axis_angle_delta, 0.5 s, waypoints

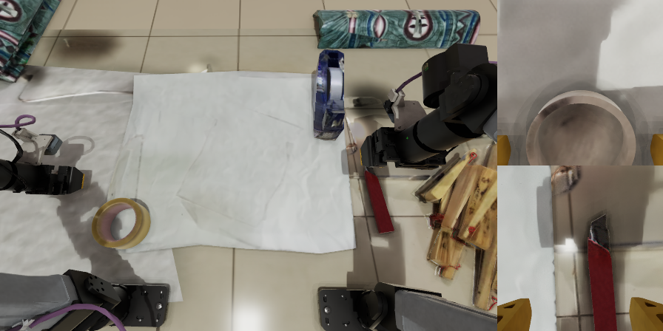R 280 -284 110, 15 -1 -99, -3 -100 1, 56. L 256 449 15, 27 -1 -96, -2 -100 1, 80. Camera 72 -13 546, 40 1 -92, 2 -100 -1

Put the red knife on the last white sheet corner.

right position: -6.6 -2.5 -6.4; rotation: 0.04 -0.89 0.45 10.5; gripper: 5.5
left gripper: 8.0
